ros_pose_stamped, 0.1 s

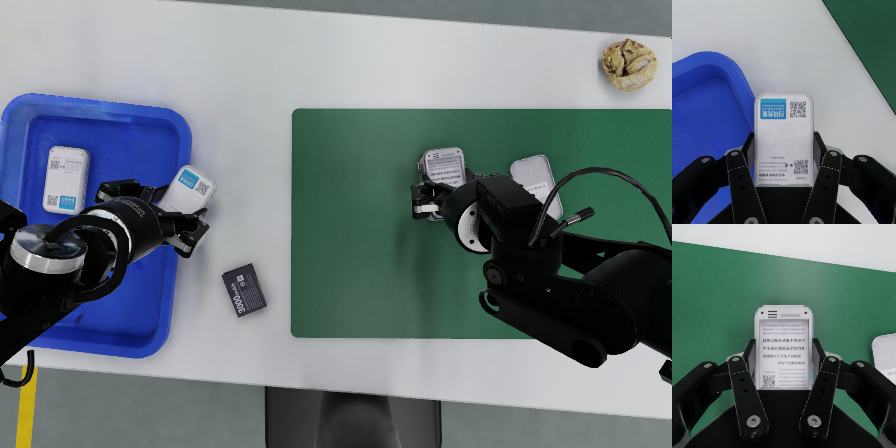R 387 -123 43, 42 7 -90, 18 -98 0, 59. L 335 258 63, 30 -17 -94, -50 -87 0, 60. Camera 307 31 695, 1 1 -100, 4 -100 -1
right_pose: {position: {x: 0.3874, y: -0.1227, z: 0.0434}, orientation: {x: -0.972, y: -0.087, z: -0.217, w: 0.019}}
right_gripper: {position: 0.0593}
left_pose: {position: {x: 0.3347, y: 0.2585, z: 0.0632}, orientation: {x: 0.952, y: -0.253, z: 0.167, w: 0.045}}
left_gripper: {position: 0.0599}

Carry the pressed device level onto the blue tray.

right_pose: {position: {x: 0.3874, y: -0.1229, z: 0.0434}, orientation: {x: -0.972, y: -0.087, z: -0.217, w: 0.018}}
right_gripper: {position: 0.0501}
left_pose: {position: {x: 0.3564, y: 0.3033, z: 0.0680}, orientation: {x: 0.973, y: -0.151, z: 0.172, w: 0.027}}
left_gripper: {position: 0.0491}
